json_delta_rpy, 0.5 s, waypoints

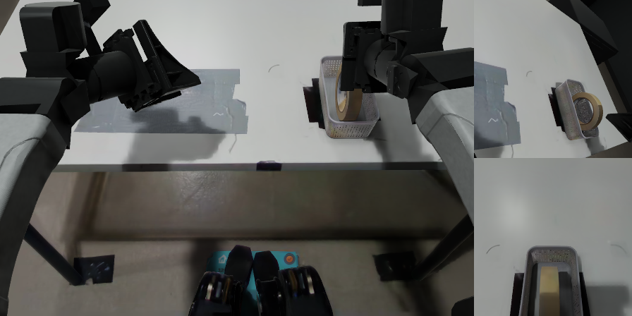R 570 -183 140, 84 -2 -54, -1 -100 2, 56. L 511 112 183, 69 -61 -38, -23 -69 69, 48. Camera 73 21 611, 58 2 -81, 0 -100 -2

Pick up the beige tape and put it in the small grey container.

{"right": {"position": {"x": -40.0, "y": 2.0, "z": 50.0}, "rotation": {"roll": 0.9, "pitch": -2.3, "yaw": 0.1}}, "left": {"position": {"x": 1.6, "y": -0.2, "z": -2.1}, "rotation": {"roll": 0.3, "pitch": 0.1, "yaw": 0.1}, "grip": 0.66}}
